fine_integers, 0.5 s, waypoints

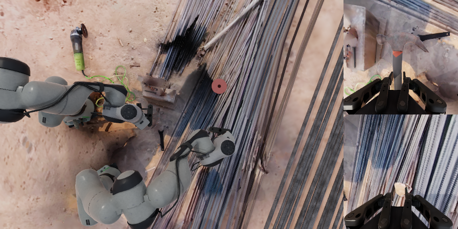R 677 -288 83, 0 0 -100, 85 -53 0, 32. L 340 41 100, -1 1 -100, -44 -90 -1, 34. Camera 480 -109 1305, 3 6 -100, 92 -40 1
67669,-28798,8325,27418,15263,-4,3225,34037,4094,10017,-30512,7018,138,3380

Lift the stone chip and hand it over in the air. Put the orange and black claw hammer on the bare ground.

67510,-28639,8722,27507,15309,68,0,34122,3815,13156,-30572,7086,-15,26
